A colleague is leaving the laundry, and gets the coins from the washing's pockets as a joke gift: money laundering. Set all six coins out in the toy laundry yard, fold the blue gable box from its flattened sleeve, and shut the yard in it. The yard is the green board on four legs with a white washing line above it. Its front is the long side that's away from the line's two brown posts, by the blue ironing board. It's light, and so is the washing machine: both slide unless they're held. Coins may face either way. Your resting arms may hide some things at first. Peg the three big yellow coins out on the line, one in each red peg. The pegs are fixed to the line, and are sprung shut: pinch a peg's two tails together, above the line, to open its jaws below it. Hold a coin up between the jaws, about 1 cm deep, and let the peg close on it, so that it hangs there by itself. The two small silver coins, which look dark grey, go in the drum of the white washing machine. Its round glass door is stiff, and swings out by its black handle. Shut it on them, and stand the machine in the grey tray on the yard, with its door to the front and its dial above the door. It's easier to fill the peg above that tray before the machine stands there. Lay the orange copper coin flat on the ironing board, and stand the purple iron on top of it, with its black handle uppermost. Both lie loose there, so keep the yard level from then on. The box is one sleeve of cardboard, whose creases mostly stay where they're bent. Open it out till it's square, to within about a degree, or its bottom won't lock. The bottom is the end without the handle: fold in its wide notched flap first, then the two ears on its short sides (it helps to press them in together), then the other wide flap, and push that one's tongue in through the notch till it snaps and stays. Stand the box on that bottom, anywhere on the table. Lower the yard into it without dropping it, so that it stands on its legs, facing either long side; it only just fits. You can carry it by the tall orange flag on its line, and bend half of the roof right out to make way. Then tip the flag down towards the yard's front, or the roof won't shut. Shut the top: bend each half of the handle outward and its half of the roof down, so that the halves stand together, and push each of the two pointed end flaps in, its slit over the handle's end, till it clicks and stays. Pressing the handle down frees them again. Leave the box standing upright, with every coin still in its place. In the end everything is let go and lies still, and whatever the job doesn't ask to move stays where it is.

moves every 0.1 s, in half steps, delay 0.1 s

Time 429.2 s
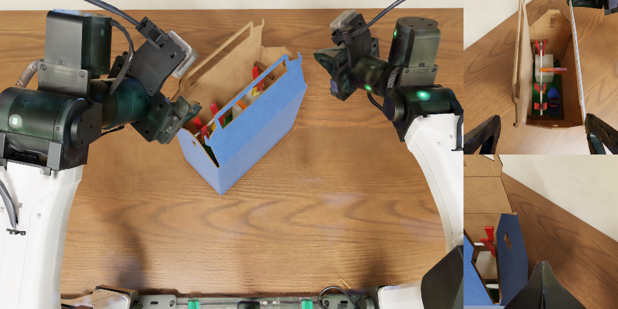C571 R538656352438549562571501570000 L480629318550572548571498429077

L523536516475498527510
L519544517475496527500
L510546517481496525500
L504544514486496522500
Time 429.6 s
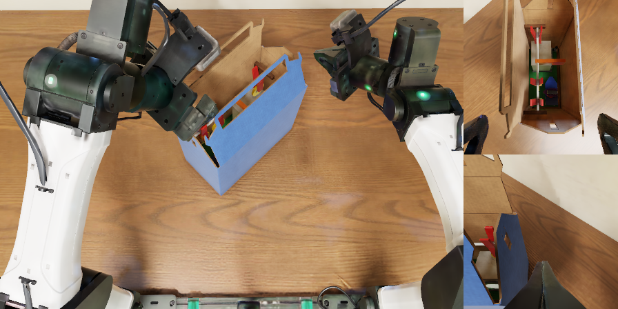C571 R538656352438549562571501570000 L485636321540584536570497429092

L503544507487496519500
L505546502486498518500
L510542493487498515500
L514542487490498511500
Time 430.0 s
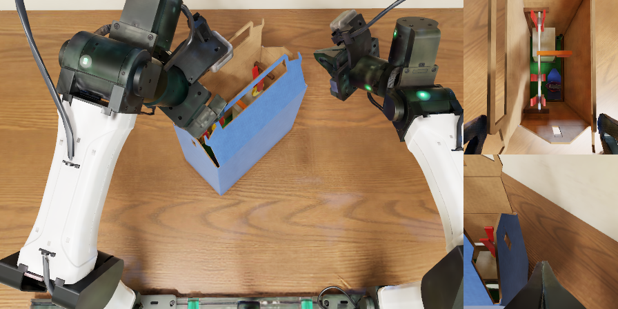C571 R538656352438549562571501570000 L486641322533589532571499429092

L514544482489498510500
L512548479489498510500
L506530480493498508500
L500526480494498505500
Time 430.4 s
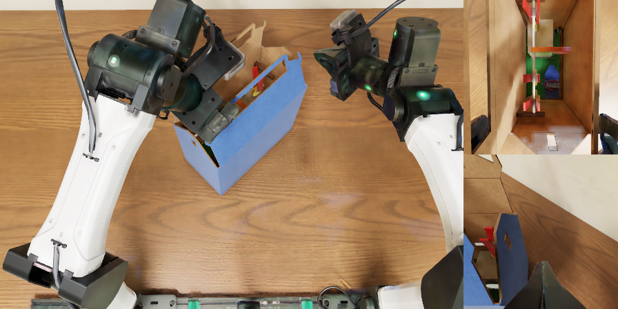C571 R538656352438549562571501570000 L489648322529591528571499429092

L497522484
L496526482
L496518482
L496516482495500504500
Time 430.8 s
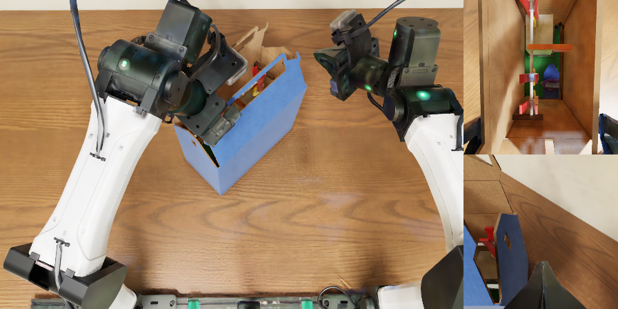C571 R538656352438549562571501570000 L490651321528592527571499430092

L496516482
L497522484
L495524485
L494518483
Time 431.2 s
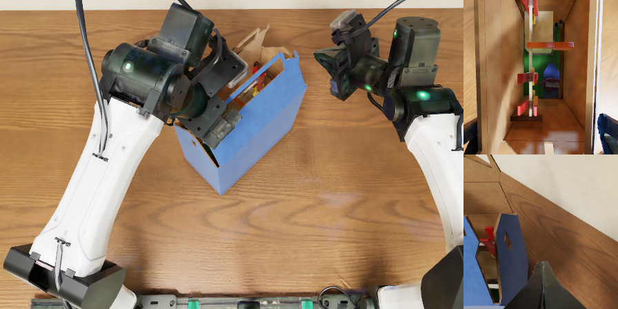C571 R538656352438549562571501570000 L490653321527592527571499430092

L494512483
L494506483
L494506483
L494506483
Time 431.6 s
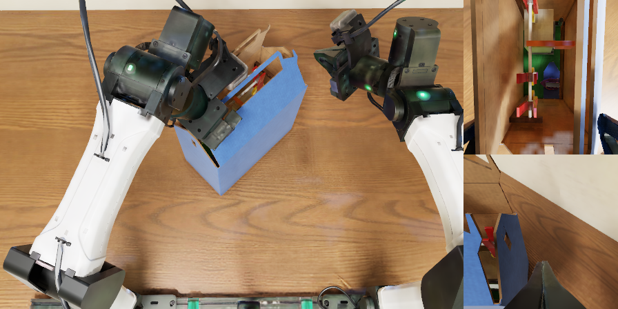C571 R538656352438549562571501570000 L490654321527593526571499430092

L494506483
L495506485
L495504485
L496502486
L497502488
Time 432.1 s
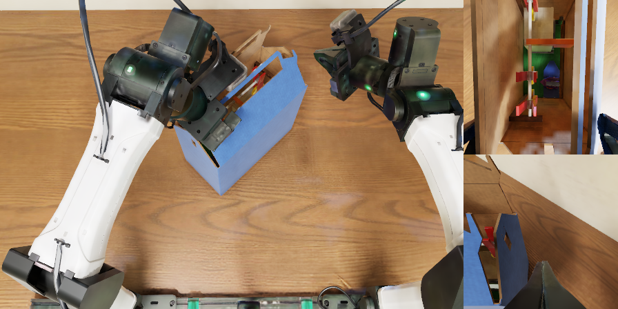C571 R538656352438549562571501570000 L490655321527593526572499430092

L497502488
L497502488
L497502488
L497502488
L499502489
L498502492
L499502494
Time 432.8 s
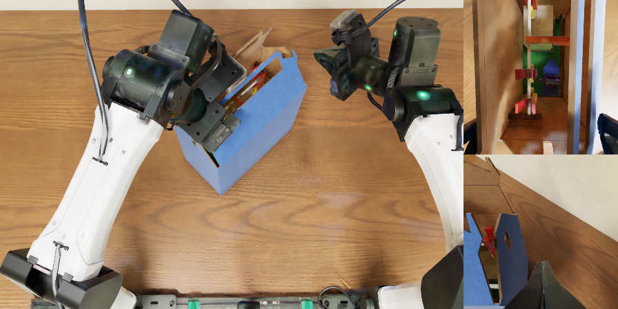C571 R538656352438549562571501570000 L489655320526593526571499430092

L500502496
L500502496
L500502496
hold
L501500497498500501460
